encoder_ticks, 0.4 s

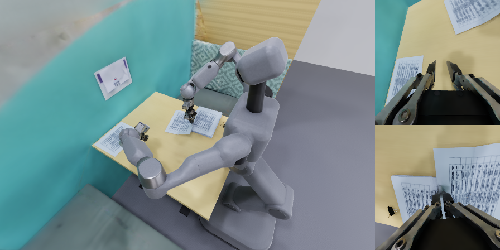R joints -125 -56 75 102 45 -35 -55, 395 -149 57, -14 -2 -99, 97 22 -14, 9. L joints -29 -39 75 -81 -40 -1 43, 604 147 104, 29 -63 -72, -93 -3 -36, 28. Camera -23 672 991, 34 -61 -72, -87 -49 0
626,1406,2900,3208,2564,1650,1421,9,1713,1603,2903,1131,1588,2036,2535,28

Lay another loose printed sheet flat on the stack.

700,1474,2816,3324,2630,1612,1489,0,1744,1567,2864,1272,1628,1960,2582,28
